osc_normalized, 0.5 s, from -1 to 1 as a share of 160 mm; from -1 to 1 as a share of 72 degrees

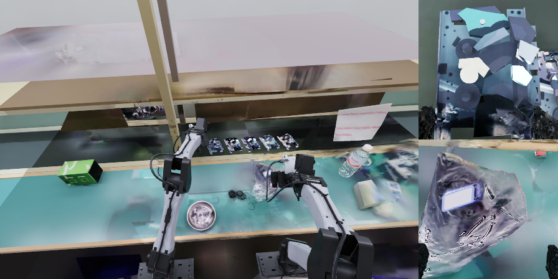R 304 -293 133, 61 -2 -79, 0 -100 3, 93. L 608 96 60, 55 11 -83, 21 -98 1, 78. Camera -118 49 854, 69 -3 -72, -6 -100 -3

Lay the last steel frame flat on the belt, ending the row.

[-0.004, -0.004, 0.000, 0.000, 0.000, 0.000, -1.00, 0.003, 0.010, -0.147, 0.000, 0.004, 0.001, 0.21]
